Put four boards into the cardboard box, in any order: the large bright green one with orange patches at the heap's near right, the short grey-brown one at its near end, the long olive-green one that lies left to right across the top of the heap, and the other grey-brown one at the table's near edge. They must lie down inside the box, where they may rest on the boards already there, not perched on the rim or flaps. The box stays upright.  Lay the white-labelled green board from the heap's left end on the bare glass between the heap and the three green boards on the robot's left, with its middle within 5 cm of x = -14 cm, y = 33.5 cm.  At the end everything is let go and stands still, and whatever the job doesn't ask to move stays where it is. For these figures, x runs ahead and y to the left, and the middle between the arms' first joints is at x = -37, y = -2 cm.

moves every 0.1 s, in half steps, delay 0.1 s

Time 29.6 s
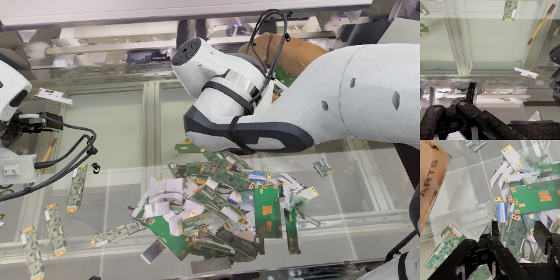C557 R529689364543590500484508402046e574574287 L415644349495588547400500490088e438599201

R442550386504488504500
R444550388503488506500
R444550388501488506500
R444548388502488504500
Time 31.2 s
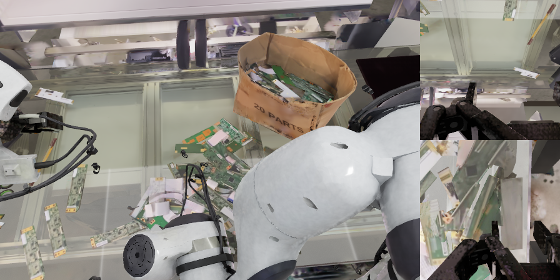C557 R500727302531594517512514402046e559578287 L415644349495588547400500490088e438599201

hold
R502506500
R502512500
R502514502
R500514502
R502514502
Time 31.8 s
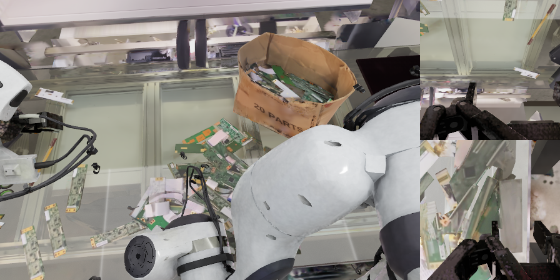C557 R501729302531593517512514402046e558578289 L415644349495588547400500490088e438599201

R502514500
R502516502
R502514504500500498500
R502512502
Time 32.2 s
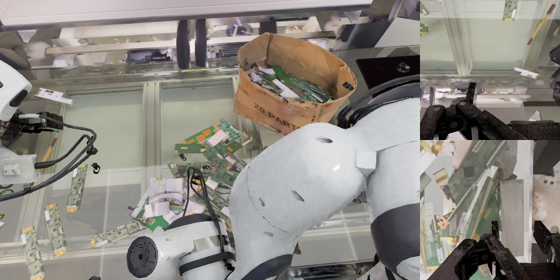C557 R501731302532593517512514402046e557579290 L415644349495588547400500490088e438599201

R500514502
R502514502
R502514502
R502512502
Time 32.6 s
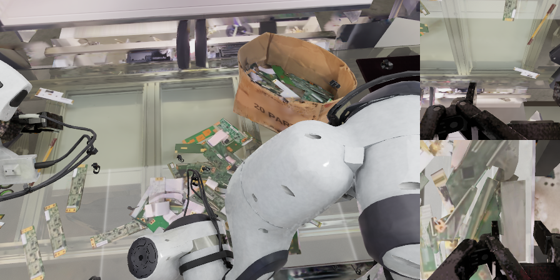C557 R502734303533593517512514402046e555580292 L415644349495588547400500490088e438599201

R502512502
R502510500
R500510500
R500506502
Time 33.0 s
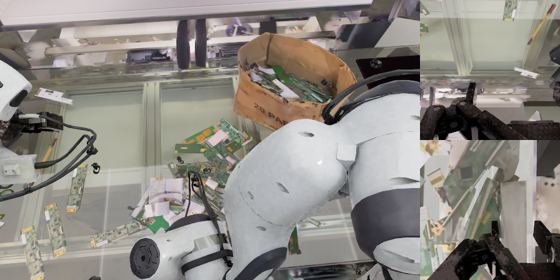C557 R503736303533593517512514402046e554581293 L415644349495588547400500490088e438599201

R500506502
R500506500
R500506500
R500506500
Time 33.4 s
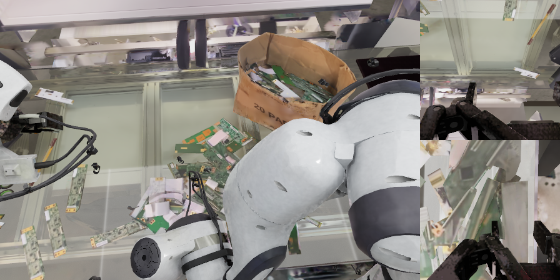C557 R503736303533593517512514402046e554581294 L415644349495588547400500490088e438599201

R500506500
R500506500
R500506500
R500508502
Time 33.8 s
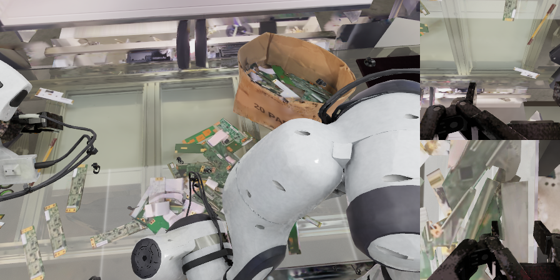C557 R503737303533593517512514402046e554582294 L415644349495588547400500490088e438599201

R500500500
hold
hold
hold
R500500500500500500460
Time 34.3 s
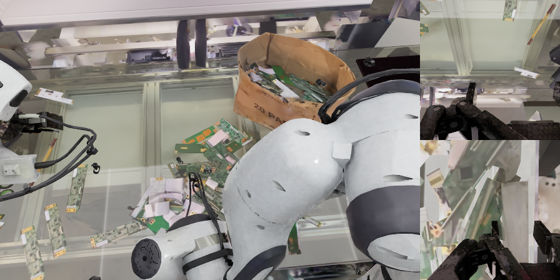C557 R503737303533593517512514402046e553582294 L415644349495588547400500490088e438599201

R500500500500500500460
R500500500500500500460
R500502500500500500467
R500500500500500500470
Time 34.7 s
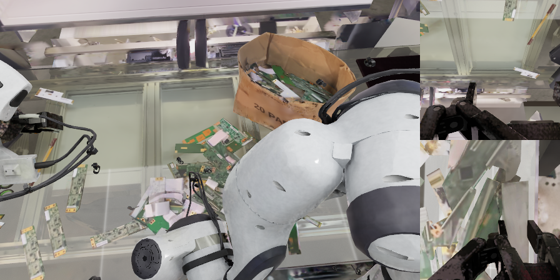C557 R503737303533593517512514402030e554582294 L415644349495588547400500490088e438599201

R500500500500500500470
R500500500500500500470
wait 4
R500492500
R500484500
R500466500
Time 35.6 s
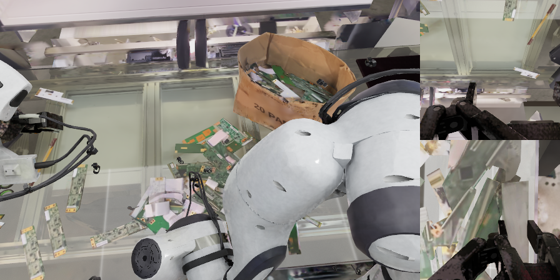C557 R503736303532593517512514402030e554581293 L415644349495588547400500490088e438599201

R502454500
R502466498
R502488498
R502504498
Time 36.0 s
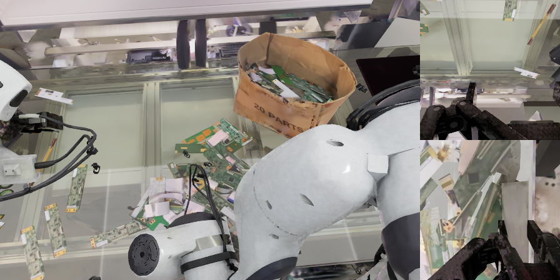C557 R503729303532593517512514402030e559578288 L415644349495588547400500490088e438599201

hold
hold
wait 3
R505482513500502500490
R512462525500506500490
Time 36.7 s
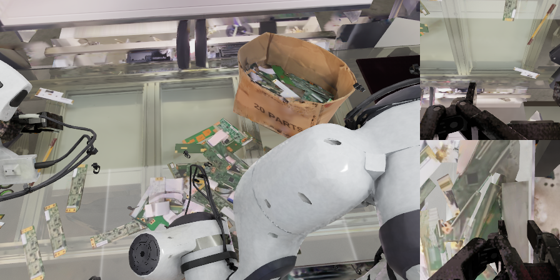C557 R503729303532593517512514402030e560578288 L415644349495588547400500490088e438599201

R525434553498508502490
R536422568496510502490
R546428589496512502490
R549440599496514502490
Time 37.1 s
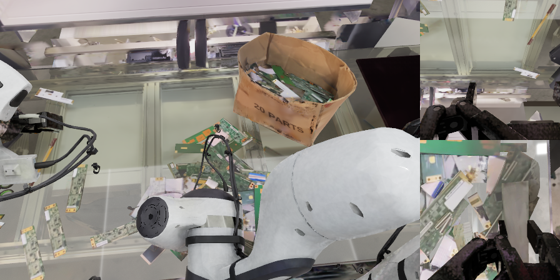C557 R508716316532594514505514401030e570574279 L415644349495588547400500490088e438599201

R550448605496514504490
R550446605496512504490
R549442603496512502490
R549444601496512502490
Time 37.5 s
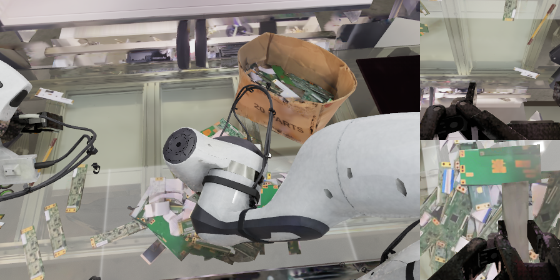C557 R519704338531594509494512401030e577572276 L415644349495588547400500490088e438599201

R548444605496512502490
R548444605496512502490
R546444605496514502490
R546446607496514502490
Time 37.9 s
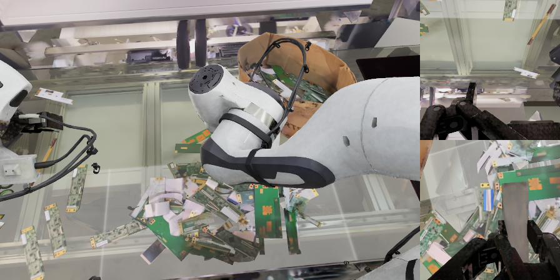C557 R529692360531595504484509402030e579572279 L415644349495588547400500490088e438599201

R548448609496512502490
R548448607496512502490
R548454609496512502490
R552462611496512502490
